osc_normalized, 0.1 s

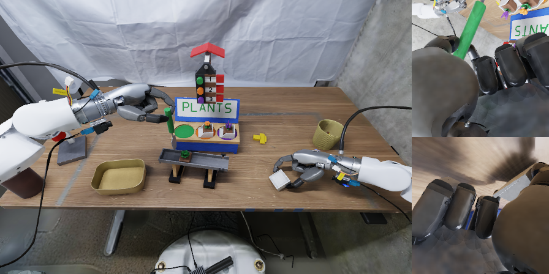R 406 -242 20, -21 45 -87, -93 -36 4, 56, tips -76 -133 221, -76 -203 222, -31 -144 124, -10 -148 122, 4 -150 110. L 427 127 286, -21 -83 -52, 97 -25 1, 13, tips -47 149 222, -46 172 223, -23 143 133, -4 147 129, 10 155 118. Camera 42 15 612, 69 3 -73, 3 -100 -1

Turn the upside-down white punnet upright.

[-0.001, 0.002, 0.001, 0.000, 0.000, 0.000, 0.08, 0.000, 0.000, 0.000, 0.000, 0.000, 0.000, 0.000, 0.000, 0.000, 0.000, 0.000, 0.000, 0.000, 0.000, 0.000, 0.000, 0.000, 0.000, 0.000, 0.000, 0.000, 1.00, 0.000, 0.000, 0.000, 0.000, 0.000, 0.000, 0.000, 0.000, 0.000, 0.000, 0.000, 0.000, 0.000, 0.000, 0.000]
